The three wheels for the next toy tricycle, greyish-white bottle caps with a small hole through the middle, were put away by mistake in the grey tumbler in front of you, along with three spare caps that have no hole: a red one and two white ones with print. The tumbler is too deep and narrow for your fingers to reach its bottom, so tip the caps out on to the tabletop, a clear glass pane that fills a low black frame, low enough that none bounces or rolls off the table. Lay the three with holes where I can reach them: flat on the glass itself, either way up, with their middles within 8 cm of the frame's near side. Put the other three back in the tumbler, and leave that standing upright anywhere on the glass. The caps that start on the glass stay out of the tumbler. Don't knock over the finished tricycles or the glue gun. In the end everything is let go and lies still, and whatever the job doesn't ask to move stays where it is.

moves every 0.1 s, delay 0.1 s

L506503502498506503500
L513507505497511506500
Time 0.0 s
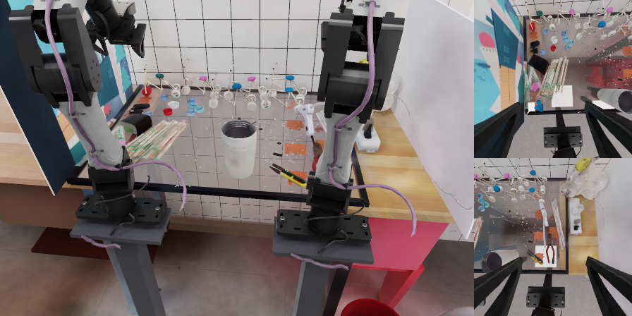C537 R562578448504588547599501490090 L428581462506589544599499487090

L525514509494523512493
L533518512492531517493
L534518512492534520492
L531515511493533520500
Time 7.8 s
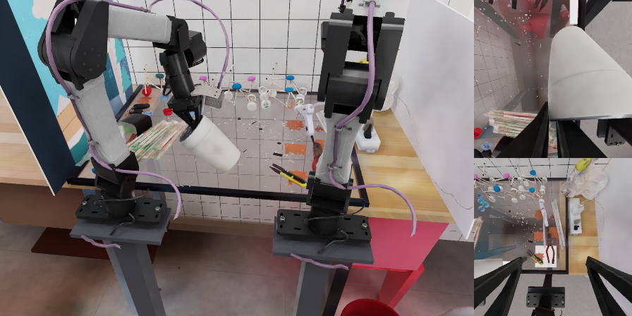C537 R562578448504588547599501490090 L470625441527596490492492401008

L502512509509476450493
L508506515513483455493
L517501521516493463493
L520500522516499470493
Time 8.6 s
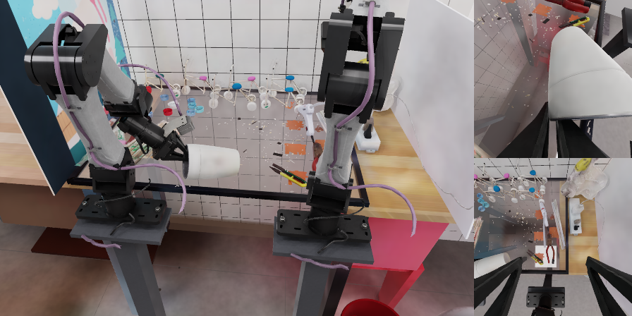C537 R562578448504588547599501490090 L466645438572569509523488403008

L506495514512503494493
L504493512510502496493
L502492511508502497493
L502493509507501497493
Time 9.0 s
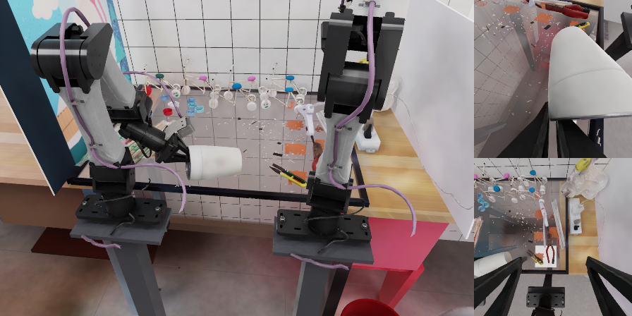C537 R562578448504588547599501490090 L468647439575565511522492403008

L502493508506502497493
L502493507506502497493
L502493506505502497493
L502493505504501497493
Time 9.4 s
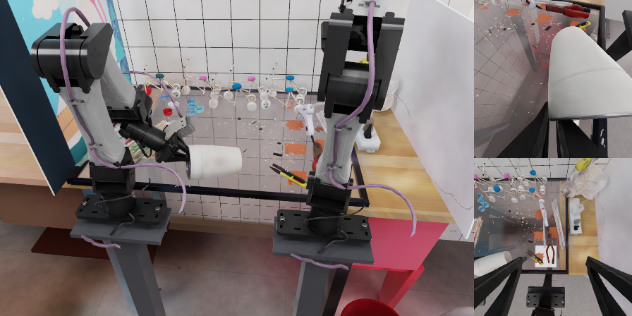C537 R562578448504588547599501490090 L468647440575565513521495402008

L502494504502501497493
L503494503501500497493
L503494502
L503494502
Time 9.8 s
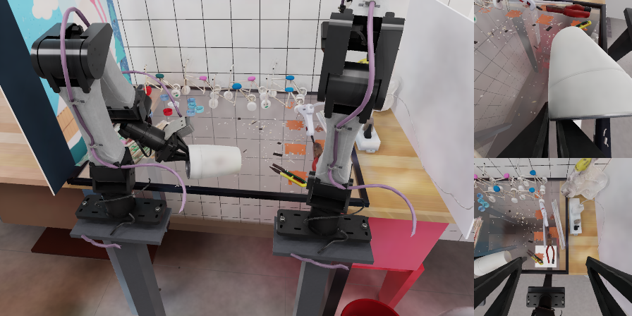C537 R562578448504588547599501490090 L467646441575565514520497402008

L503494502
L503495502
L502495502
L501496501
L501498501
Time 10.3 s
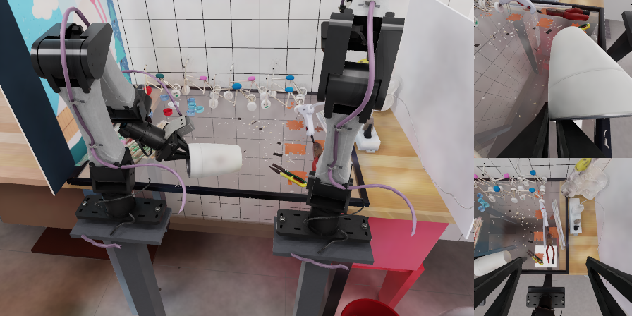C537 R562578448504588547599501490090 L468645441576563514520497402008

hold
hold
hold
hold
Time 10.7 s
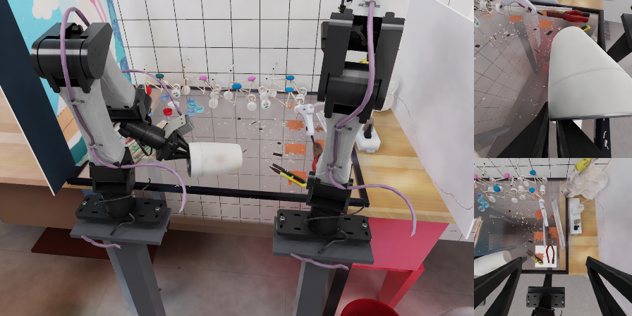C537 R562578448504588547599501490090 L468645441577563514520497402008

L502502499503501489493
L505504498505501478493
L510507494505505474493
L515506489505509476493
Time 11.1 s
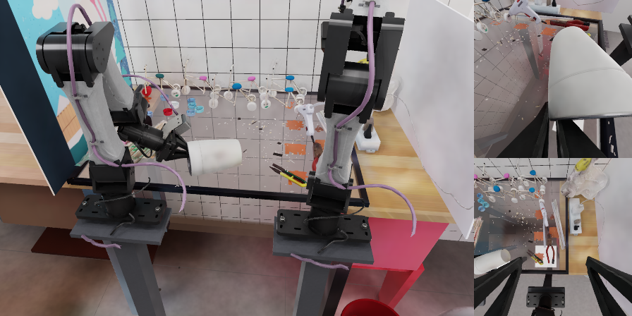C537 R562578448504588547599501490090 L468646442583554516522494403008

L526498490508516479493
L534494489508520481493
L546494485506526483493
L553496483504529485493
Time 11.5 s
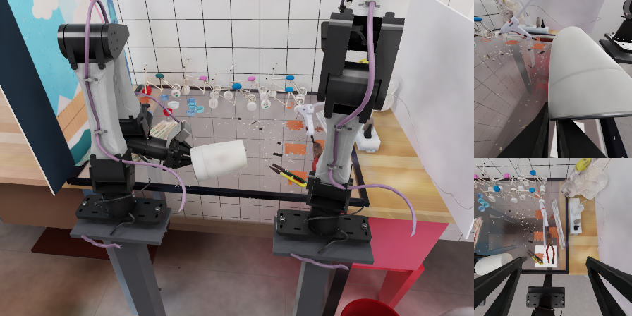C537 R562578448504588547599501490090 L476647440593536504507494400008

L558497480501531487493
L559498477498531488493
L557499477496529491493
L553501476494527493493
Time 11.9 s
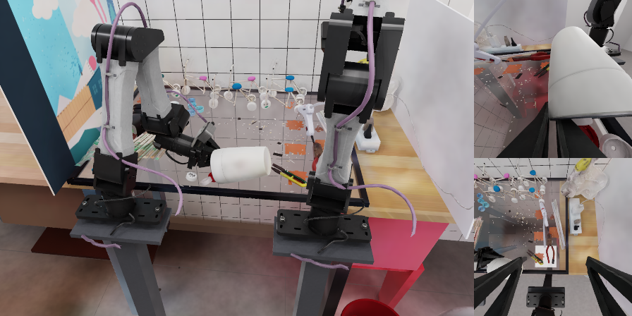C537 R562578448504588547599501490090 L495646436593525473472501404008

L545502476492522497493
L538504477492518499493
L526505478492513501493
L520507482492510502493
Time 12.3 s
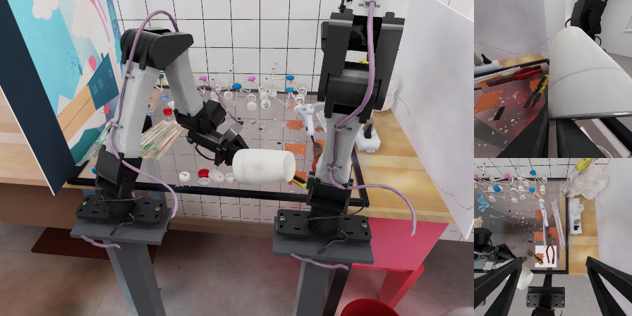C537 R562578448504588547599501490090 L512644433585518451449505414008

L510507486492506504493
L504506488493504504493
L498502494496502507493
L496498499498501510493
